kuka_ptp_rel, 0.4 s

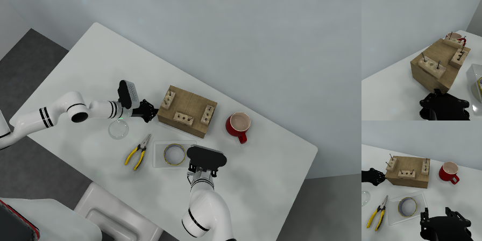R joints 49 51 -155 -112 56 43 63, 376 -249 171, 41 11 -91, 26 -97 0, 51. L joints -41 -116 115 55 -45 -33 14, 485 7 67, 50 -48 -73, -69 -73 1, 0. Camera 258 -222 986, 25 13 -96, 49 -87 1

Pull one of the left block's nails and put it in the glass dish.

R: GRIP(51.8)
L: PTP_REL {A1 0.64, A2 -0.08, A3 2.00, A4 2.35, A5 3.19, A6 -0.21, A7 -4.45}
